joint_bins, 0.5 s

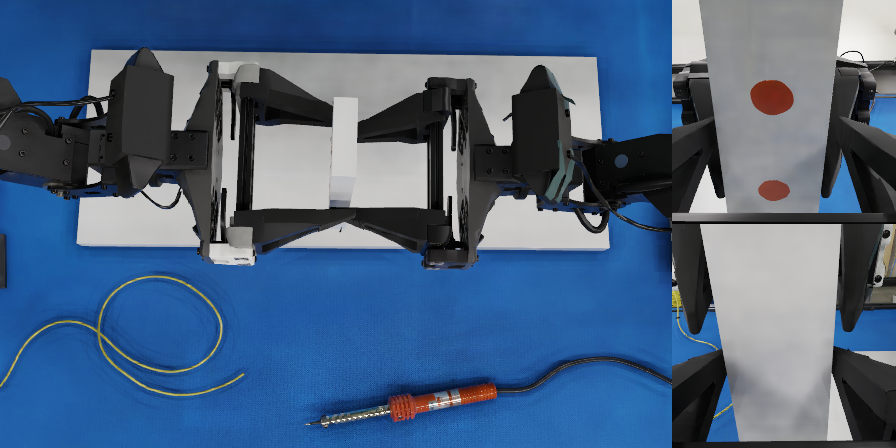R joints -1 -2 51 -2 -51 3, 4 -15 215, 1 100 -1, 100 -1 1, 54. L joints 1 -4 46 2 -47 -1, 0 -4 245, 0 -100 -1, -100 0 -1, 65. Camera -150 4 771, 20 -2 -98, 2 -100 2

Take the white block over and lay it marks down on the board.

128 128 128 128 128 127 52 128 109 148 128 127 128 255
